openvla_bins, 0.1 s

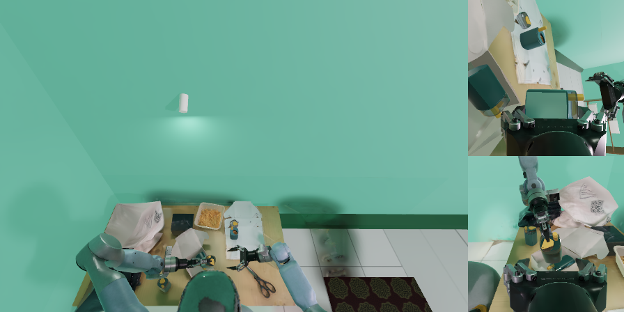R -36 561 1159, -92 27 30, 3 -71 70, 86. L -145 597 1199, 89 16 44, 45 -51 -73, 86. Camera 1427, 2 -70 -72

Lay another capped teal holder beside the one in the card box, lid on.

135 124 124 128 128 128 212 124 128 130 134 125 142 113
